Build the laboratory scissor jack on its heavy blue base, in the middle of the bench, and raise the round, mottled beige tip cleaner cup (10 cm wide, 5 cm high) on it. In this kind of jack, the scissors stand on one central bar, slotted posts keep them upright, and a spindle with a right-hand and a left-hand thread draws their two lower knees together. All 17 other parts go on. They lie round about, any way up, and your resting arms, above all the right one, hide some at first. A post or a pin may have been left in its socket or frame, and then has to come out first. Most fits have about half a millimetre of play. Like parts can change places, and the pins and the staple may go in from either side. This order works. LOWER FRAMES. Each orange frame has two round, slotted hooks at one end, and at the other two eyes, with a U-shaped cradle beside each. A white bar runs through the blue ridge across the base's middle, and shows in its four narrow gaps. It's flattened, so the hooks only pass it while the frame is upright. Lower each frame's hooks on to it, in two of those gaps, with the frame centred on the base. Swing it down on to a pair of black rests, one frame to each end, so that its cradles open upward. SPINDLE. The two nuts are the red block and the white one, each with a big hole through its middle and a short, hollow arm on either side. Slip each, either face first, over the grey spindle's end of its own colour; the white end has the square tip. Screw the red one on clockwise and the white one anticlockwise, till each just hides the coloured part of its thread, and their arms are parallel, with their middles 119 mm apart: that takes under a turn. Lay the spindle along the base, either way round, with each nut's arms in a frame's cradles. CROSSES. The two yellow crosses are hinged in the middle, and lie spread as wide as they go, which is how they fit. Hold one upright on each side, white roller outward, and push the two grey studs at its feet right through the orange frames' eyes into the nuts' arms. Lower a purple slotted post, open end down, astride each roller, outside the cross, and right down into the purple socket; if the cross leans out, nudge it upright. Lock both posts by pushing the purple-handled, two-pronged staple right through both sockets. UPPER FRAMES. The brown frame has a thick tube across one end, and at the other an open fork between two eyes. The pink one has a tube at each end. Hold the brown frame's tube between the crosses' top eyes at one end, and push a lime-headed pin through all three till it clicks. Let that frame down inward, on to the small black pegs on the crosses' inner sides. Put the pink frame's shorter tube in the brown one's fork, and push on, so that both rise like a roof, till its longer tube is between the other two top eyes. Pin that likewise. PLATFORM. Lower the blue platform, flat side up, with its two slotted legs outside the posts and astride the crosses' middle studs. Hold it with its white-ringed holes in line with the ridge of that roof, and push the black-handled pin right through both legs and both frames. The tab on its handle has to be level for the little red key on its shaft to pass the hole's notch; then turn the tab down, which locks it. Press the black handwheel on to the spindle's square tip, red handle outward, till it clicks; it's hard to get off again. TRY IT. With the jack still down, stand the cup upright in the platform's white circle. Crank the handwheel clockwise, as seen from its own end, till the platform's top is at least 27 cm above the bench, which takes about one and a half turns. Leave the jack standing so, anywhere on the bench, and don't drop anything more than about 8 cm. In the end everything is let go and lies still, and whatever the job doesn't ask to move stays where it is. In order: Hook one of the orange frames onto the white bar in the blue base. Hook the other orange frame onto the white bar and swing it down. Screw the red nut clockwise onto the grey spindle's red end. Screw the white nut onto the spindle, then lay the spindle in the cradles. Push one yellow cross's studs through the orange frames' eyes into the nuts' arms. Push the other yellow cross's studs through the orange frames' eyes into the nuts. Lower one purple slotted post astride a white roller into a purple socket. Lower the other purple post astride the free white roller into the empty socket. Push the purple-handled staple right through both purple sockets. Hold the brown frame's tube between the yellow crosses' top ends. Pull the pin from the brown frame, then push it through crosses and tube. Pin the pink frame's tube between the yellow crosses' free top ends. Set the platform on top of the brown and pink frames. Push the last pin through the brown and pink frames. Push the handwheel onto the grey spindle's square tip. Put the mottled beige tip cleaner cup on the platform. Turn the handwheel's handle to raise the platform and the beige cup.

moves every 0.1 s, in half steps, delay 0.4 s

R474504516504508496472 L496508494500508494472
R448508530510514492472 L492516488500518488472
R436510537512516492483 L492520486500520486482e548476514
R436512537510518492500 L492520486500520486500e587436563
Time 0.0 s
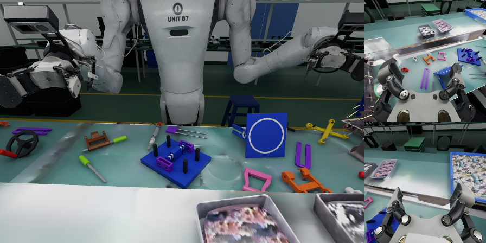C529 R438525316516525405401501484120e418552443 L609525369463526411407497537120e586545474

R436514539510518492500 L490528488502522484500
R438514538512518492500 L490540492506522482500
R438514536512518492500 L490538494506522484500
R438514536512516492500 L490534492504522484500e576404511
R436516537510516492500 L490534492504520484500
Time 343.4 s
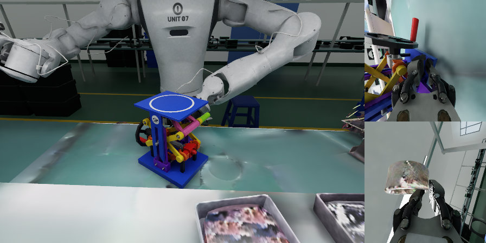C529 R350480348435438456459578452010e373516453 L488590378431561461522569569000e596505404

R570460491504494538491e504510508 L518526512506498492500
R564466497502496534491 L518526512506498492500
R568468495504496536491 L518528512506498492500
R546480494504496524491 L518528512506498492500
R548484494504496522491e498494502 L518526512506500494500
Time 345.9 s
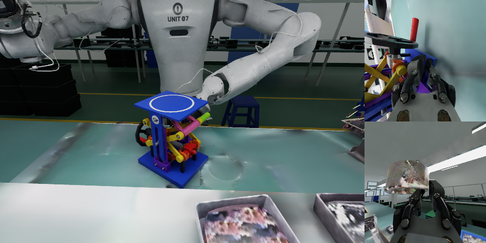C529 R411456344530422445414503448010e368502454 L488590378431561461522569569000e596505404

R514502498500500506491 L518528512504498492500
R508502500 L518526512506498492500
L518526512506500494500
L518526512506500494500
L518528512506498492500
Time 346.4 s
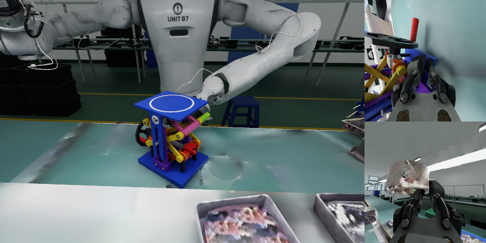C529 R415456343535424445414497448010e367501454 L488590378431561461522569569000e596505404

L518528512504498492500
L518526512506498492500
L518526512506500494500
L518526512506500494500
L518528512506498492500
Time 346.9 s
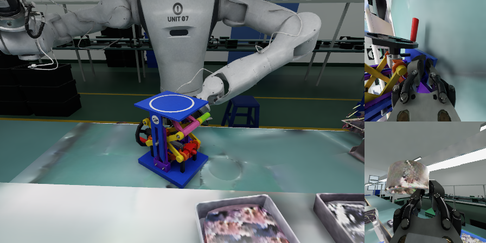C529 R416457344536425445415497448010e367501454 L488590378431561461522569569000e596505404

L518528512506498492500
R530502498502498516491 L518526512506498492500
R562506498504496532491 L518526512506500494500
R544502500502496522491 L518528512506500494500
R542504500500496522491 L518528512504498492500
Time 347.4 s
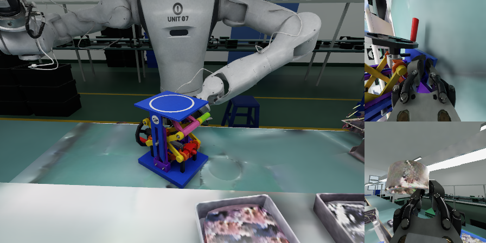C529 R416457344536425445415497448010e367500454 L488590378431561461522569569000e596505404

R560512496502496532491 L518526512504498492500
R568512497502496536491 L518526512506498494500
R568512501502496536491 L518526512506500494500
R566516501500496536491 L518528512506500494500
R566518503500496536491 L518528512506498492500
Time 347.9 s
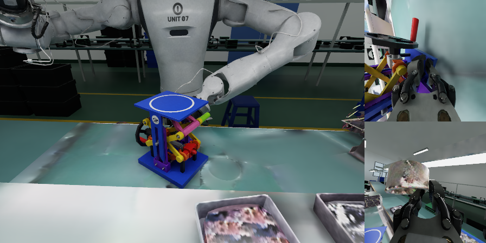C529 R430459343556438444420477445010e367499453 L488590378431561461522569569000e596505404

R564520503500494536491 L518526512506498492500
R562520504500494536491 L518526512506498492500
R558522502500496536491 L518528512506498494500
R558524506498494536491 L518528512506500494500
R556524506498494536491 L518526512506500492500
